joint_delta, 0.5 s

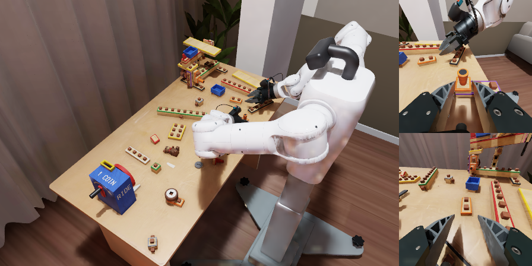R joints -28 -6 -29 -102 78 -25 -11, 405 -356 44, 83 19 -52, 21 -98 -2, 49. L joints 21 -74 25 -74 -61 -7 -26, 339 -184 49, -14 -85 -50, -99 16 0, 31. Camera -79 816 1036, 39 -58 -71, -83 -56 0

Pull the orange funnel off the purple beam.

R500500500500500500500501 L498711475405519479510469
